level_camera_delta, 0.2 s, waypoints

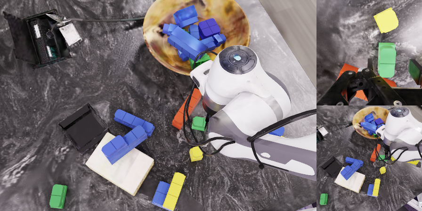R 150 855 310, 0 100 2, -20 1 -98, 58. Camera 930, 0 92 38, 100 0 0

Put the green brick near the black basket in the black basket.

R502500499499500500501
